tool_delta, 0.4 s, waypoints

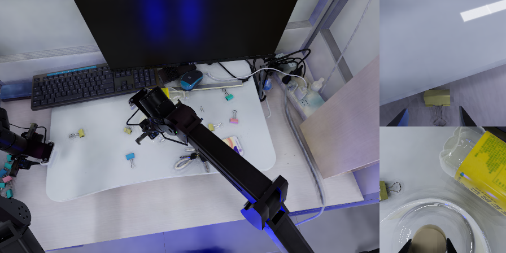R -117 691 321, -40 83 39, 70 0 72, 29. L -503 784 236, 12 99 -2, -14 0 -99, 45. Camera 814, 0 92 40, 100 0 0

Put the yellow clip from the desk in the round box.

R503500513500501500494 L501502519499502500493
